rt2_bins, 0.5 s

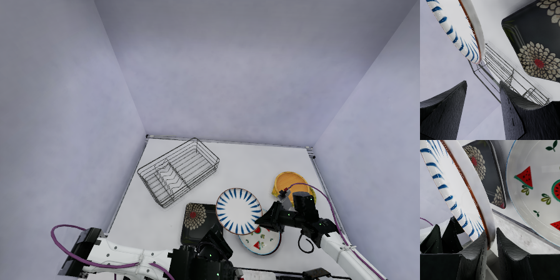R 195 -120 150, 30 75 -59, -26 -53 -81, 10. L 133 64 194, 67 -39 -62, -41 51 -76, 41. Camera -55 75 896, 68 4 -73, 7 -100 1

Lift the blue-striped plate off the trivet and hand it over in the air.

0 127 131 129 128 128 131 255 128 128 128 128 128 128 138
